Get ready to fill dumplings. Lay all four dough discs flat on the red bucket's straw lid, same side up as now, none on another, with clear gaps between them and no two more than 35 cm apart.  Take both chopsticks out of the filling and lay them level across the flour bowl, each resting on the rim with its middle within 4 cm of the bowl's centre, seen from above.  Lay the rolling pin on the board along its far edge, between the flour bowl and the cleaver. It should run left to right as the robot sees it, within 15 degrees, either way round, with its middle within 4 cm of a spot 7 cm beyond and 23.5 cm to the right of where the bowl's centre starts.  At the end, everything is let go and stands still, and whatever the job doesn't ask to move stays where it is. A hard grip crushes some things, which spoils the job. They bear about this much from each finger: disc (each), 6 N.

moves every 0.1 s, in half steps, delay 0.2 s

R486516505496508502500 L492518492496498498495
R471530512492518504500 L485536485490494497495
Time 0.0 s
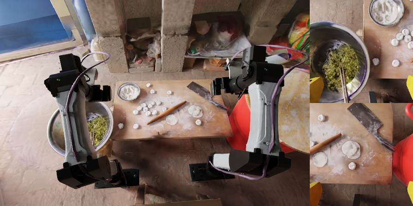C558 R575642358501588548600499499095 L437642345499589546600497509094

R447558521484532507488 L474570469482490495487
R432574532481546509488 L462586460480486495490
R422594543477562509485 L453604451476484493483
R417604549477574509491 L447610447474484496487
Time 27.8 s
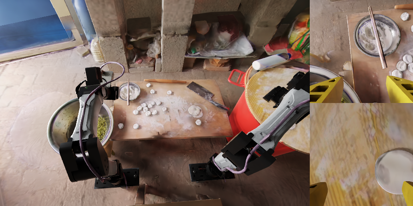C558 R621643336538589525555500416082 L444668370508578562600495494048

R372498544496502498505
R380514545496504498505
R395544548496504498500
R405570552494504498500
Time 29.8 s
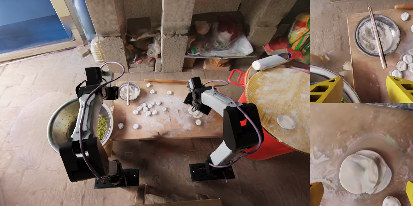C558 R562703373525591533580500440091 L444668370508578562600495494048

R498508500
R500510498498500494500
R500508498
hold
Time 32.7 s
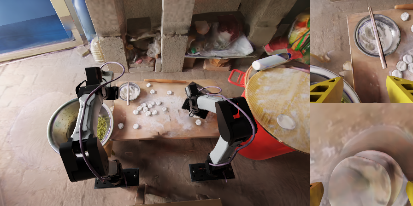C558 R561716373525591533582498443091 L444668370508578562600495494048

hold
hold
hold
R500498502502502500472
R500498500502502500472
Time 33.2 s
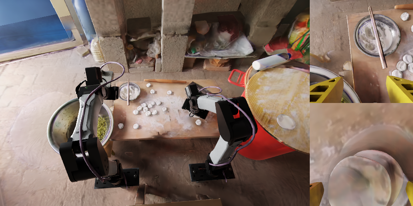C558 R561716373525591533582498443091 L444668370508578562600495494048

R500498502502502500485
hold
hold
hold
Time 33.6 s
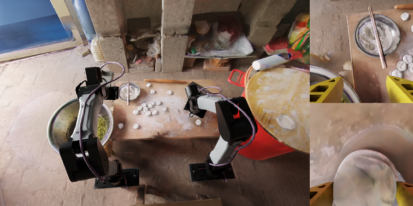C558 R561716373525591533582498443065 L444668370508578562600495494048

R498490504504500500500
R498482506506500500500
R499466512512500501500
R501450516518502501500
R501436518522502503500
R501432518524502501500
R503452514516502499500
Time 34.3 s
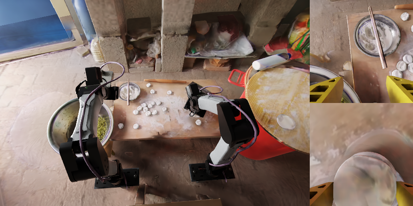C558 R561711374524589538582503443065 L444668370508578562600495494048

R504472508510502497500
R504488504
R504490504
R504490504
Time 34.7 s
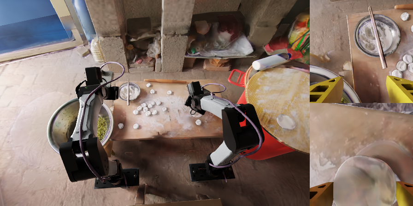C558 R561706376523587543582507443065 L444668370508578562600495494048

R504490504
R502490504
R500492502
R500492502
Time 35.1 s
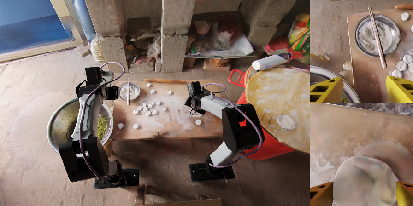C558 R562706376524587544581506442065 L444668370508578562600495494048

R498494502
hold
hold
hold
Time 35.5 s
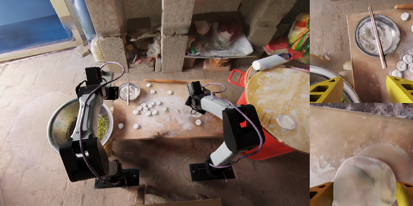C558 R562705376525586545581507442065 L444668370508578562600495494048

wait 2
R504478500
R510456497498502500500
R520414495498506500500
R528380496498510500500
R537358488496514500500
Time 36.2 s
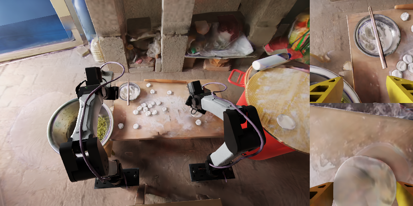C558 R562700376525586545581507442065 L444668370508578562600495494048

R547354475490516499500
R552360463484516497500
R557364455480516497500
R573374446478516497500
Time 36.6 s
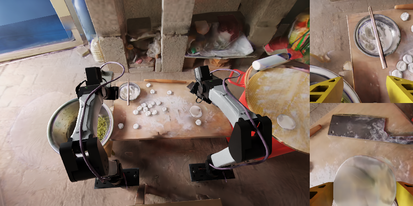C558 R566673378526584548577511437065 L444668370508578562600495494048

R587384441476518497500
R608414434474518498500
R618440431470514500500
R630478430470510502500
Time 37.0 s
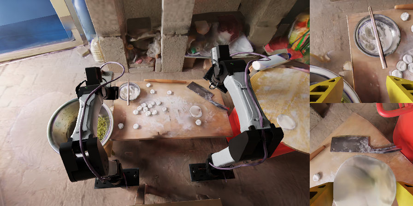C558 R580647373533583545568512428065 L444668370508578562600495494048

R634498434472504504500
R635514440476500505500
R633516450482496505500
R632516460486494507500
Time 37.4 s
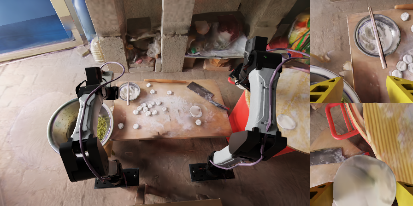C558 R606642361540586532557504418065 L444668370508578562600495494048

R634516468490494507500
R637514472492494506500
R637514472494494504500
R623514477496492504500
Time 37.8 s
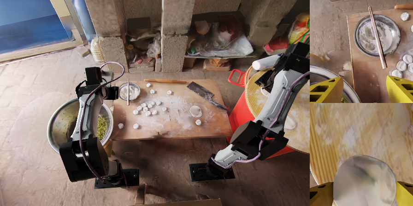C558 R631643351541588523550500413065 L444668370508578562600495494048

R611516479498492504500
R580532491498490508500
R556548499497490510500
R528552506499490512500
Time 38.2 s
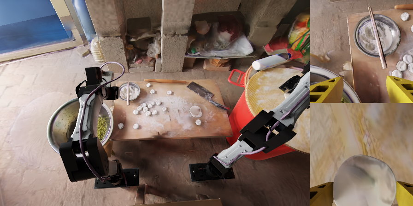C558 R651644344542588519546497411065 L444668370508578562600495494048

R515550513501490510500
R507548514500490508500
R507542514502492506500
R507526512504494504514
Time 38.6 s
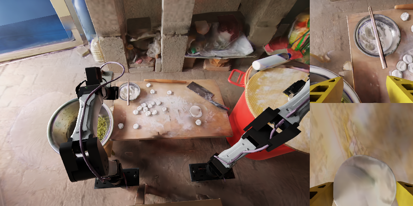C558 R653651344539591517548496412065 L444668370508578562600495494048

R505510512506494502514
R503502510506494502509
R500504508506494504500
R500504508504494504500
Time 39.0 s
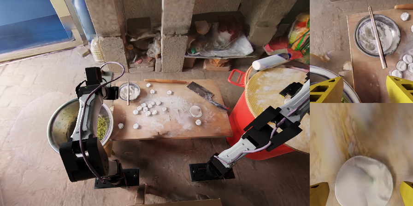C558 R654653344538591517549496413078 L444668370508578562600495494048

R500504508504494504500
R500504506504496502500
R502504504
R502504502
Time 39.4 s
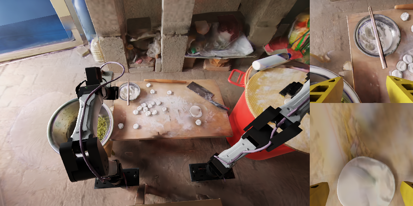C558 R654653345537591519550498414079 L444668370508578562600495494048

R500504500
R500504500
R498504498
hold
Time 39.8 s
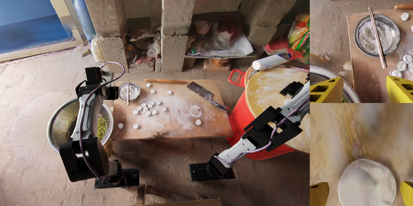C558 R654654346537591521551499414079 L444668370508578562600495494048

hold
hold
hold
hold
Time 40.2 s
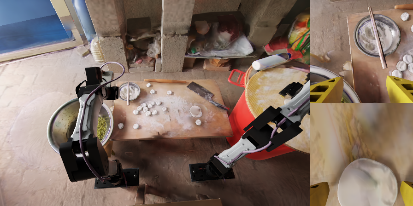C558 R654654346537591520551499414079 L444668370508578562600495494048

R498486498502500498500
R496476496504500496500
R488450501506500494500
R480426505508498492500
R435424520506488492500
R390444531502480496500
R344472539496472502500
R332486538494472504500
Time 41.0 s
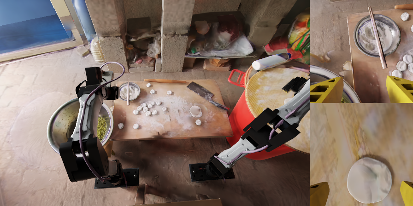C558 R648644349540588527556500417079 L444668370508578562600495494048

R338492532494476504500
R344496533492478504500
R348502533492480502500
R350504531492480502500
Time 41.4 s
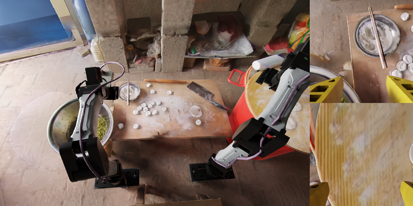C558 R619640359533588535573500431079 L444668370508578562600495494048

R353526527492480500500
R361540526494478500500
R379574525494476498500
R396592534500476498500
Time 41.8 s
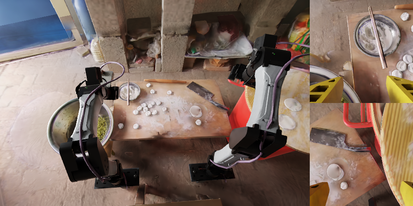C558 R591644366523590536585499447079 L444668370508578562600495494048

R422618535504476498500
R438628540508476498500
R454632543512474497500
R457630549516470499500
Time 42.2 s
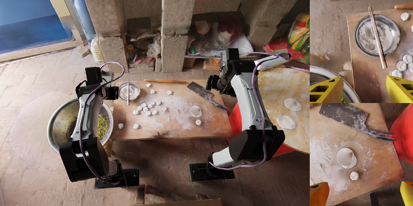C558 R575666367517593532592497462079 L444668370508578562600495494048

R457624549518468501500
R455616549518468503500
R457596551518470503500
R461588550514474501500
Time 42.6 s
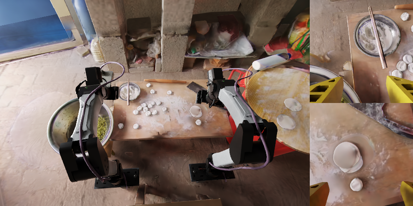C558 R569690369512593534597497475079 L444668370508578562600495494048

R468570542512478501500
R474556534510482501500
R481530525508488502500
R485514521506492502500
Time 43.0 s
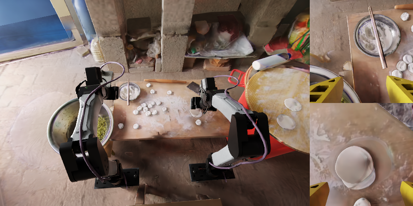C558 R565703373508592539599498485079 L444668370508578562600495494048

R489506515504494500500
R490508507
R492510502
R492512500
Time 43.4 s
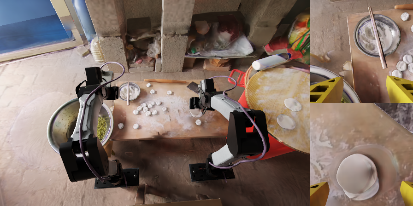C558 R564703375507590543599499487079 L444668370508578562600495494048

R494512498
R496508498
hold
hold
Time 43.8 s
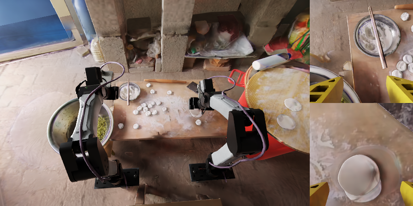C558 R563704376506591542599499488079 L444668370508578562600495494048

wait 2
R494524502498500500505
R488548505498500500505
R488564503
R492562504
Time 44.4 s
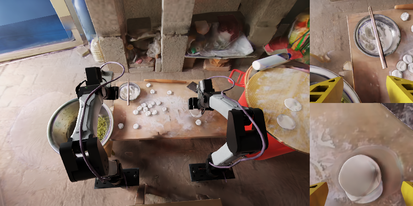C558 R562707376506591541599498490083 L444668370508578562600495494048

R499538510506504502500
R499520518510504501500
R499506516510504501500
R501500514506504502500
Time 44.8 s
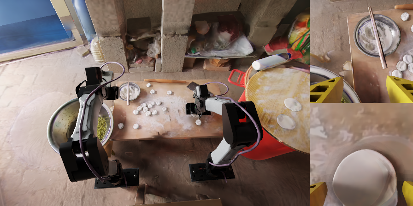C558 R561717374506592539600498491083 L444668370508578562600495494048

R500498508504504502500
R502498506
R502498504
hold
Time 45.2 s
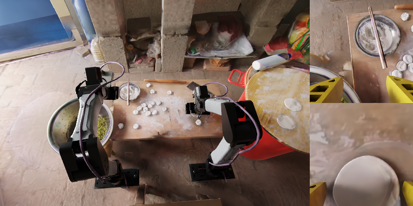C558 R560717376505591541600498491083 L444668370508578562600495494048

hold
hold
hold
R502500502500502500482
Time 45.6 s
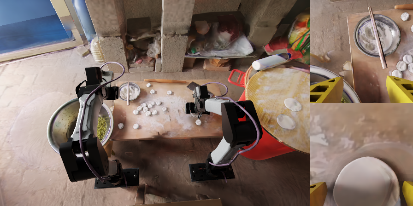C558 R560717376505591541599499490083 L444668370508578562600495494048

R502500502500502500482
R502500502500500500490
hold
hold
